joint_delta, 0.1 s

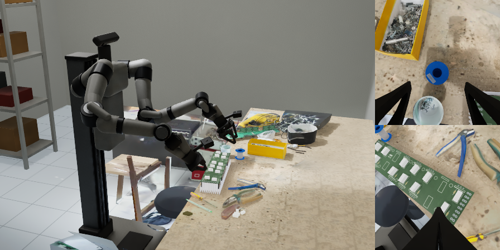R joints -34 54 -31 -91 47 38 -36, 556 -230 102, 43 57 -70, 65 -74 -20, 0. L joints -1 -34 -1 -108 -49 75 -15, 592 132 100, 64 9 -77, 14 -99 0, 74. Camera 1003 -1653 833, -32 88 -34, 94 34 0

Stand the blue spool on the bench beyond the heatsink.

R538513544475546529555500 L501499499499500498504501
